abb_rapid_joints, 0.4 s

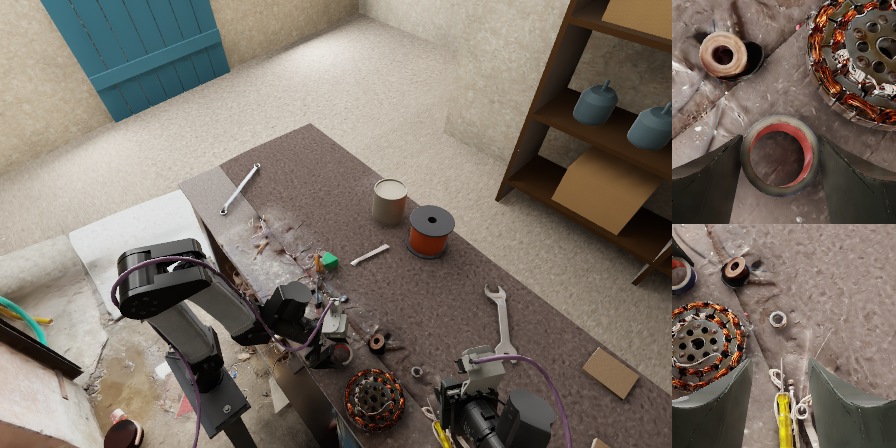R joints 25 82 48 5 -33 -17, 325 -66 139, 44 80 -42, 88 -48 0, 41. L joints -17 83 10 43 29 15, 263 153 10, 58 -69 -44, -76 -65 1, 55. Camera -4 -133 845, 45 53 -72, 76 -65 0
T_ROB_R: MoveAbsJ [25.1,82.4,47.7,5.4,-32.7,-16.6], vmax, fine, tool0;
T_ROB_R: g_MoveTo 41.3;
T_ROB_L: MoveAbsJ [-16.6,83.3,10.3,42.9,29.5,15.5], vmax, fine, tool0;
T_ROB_L: g_MoveTo 55.1;

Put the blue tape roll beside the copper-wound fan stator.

T_ROB_R: g_MoveTo 42.1;
T_ROB_L: MoveAbsJ [-17.1,85.1,9.1,46.8,29.2,15.0], vmax, fine, tool0;
T_ROB_L: g_MoveTo 32.8;
